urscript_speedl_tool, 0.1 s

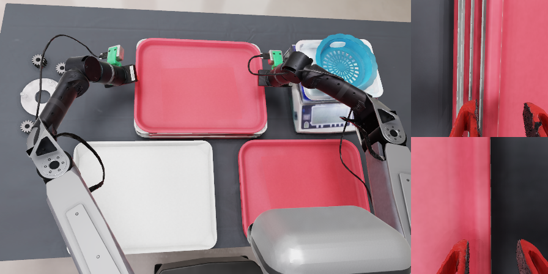R 326 903 458, 0 96 28, 100 -1 3, 24. L -120 903 445, 43 84 34, 89 -46 3, 24. Camera 1010, 12 95 28, 99 -13 0

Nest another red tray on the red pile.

speedl(in_tool([0.000, -0.002, 0.008, 0.00, 0.00, 0.00]), a=5) # right
rq_move(190) # right
speedl(in_tool([0.004, -0.010, 0.006, 0.00, 0.00, 0.00]), a=5) # left
rq_move(190) # left
